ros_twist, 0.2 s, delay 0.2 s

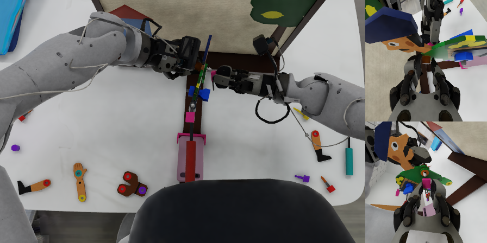R 450 -53 248, 21 97 -13, 51 -22 -83, 19. L 475 3 262, -2 -82 -57, -94 21 -27, 19. Camera 193 31 1072, 17 0 -99, 1 -100 0

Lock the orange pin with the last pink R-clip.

right_twist: {linear: {x: 0.036, y: 0.001, z: 0.014}, angular: {x: 0.20, y: 0.13, z: -0.17}}
right_gripper: {position: 0.000}
left_twist: {linear: {x: 0.003, y: -0.003, z: 0.002}, angular: {x: 0.00, y: 0.00, z: 0.00}}
left_gripper: {position: 0.000}
